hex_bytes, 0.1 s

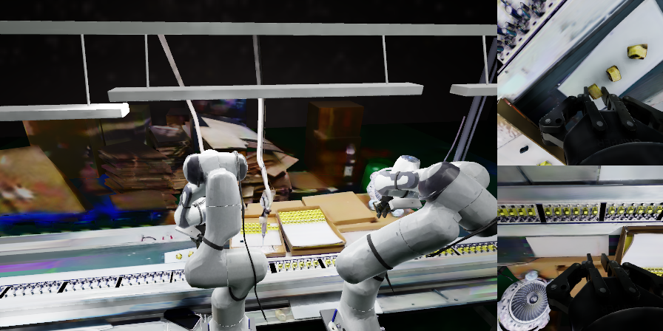R 640 760 1138, -4 97 25, -99 0 -12, 24. L -249 981 1163, 2 100 -3, -85 4 53, 30. Camera 1124, 0 40 92, 100 0 0

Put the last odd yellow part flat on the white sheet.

800800800800800800B9C7FE7FB8287F27FF806FFF
